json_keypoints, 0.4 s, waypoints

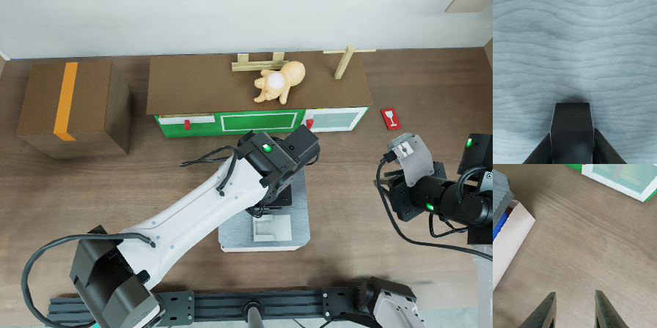R 229 -248 244, 48 25 -84, 46 -89 -1, 21. L 219 -14 163, 1 -3 -100, 0 -100 3, 20. Camera 68 28 791, 35 -1 -94, -3 -100 0
{"right": {"points": [171.1, -278.9, 344.0, 219.9, -229.9, 243.7, 238.8, -266.8, 243.5]}, "left": {"points": [217.2, -10.5, 283.2, 218.8, -34.3, 163.9, 218.9, 5.6, 162.6]}}

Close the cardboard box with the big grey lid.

{"right": {"points": [174.3, -282.2, 333.8, 218.9, -236.5, 230.0, 237.7, -274.0, 230.1]}, "left": {"points": [217.0, -11.1, 272.6, 216.2, -25.3, 152.6, 216.4, 3.6, 152.7]}}
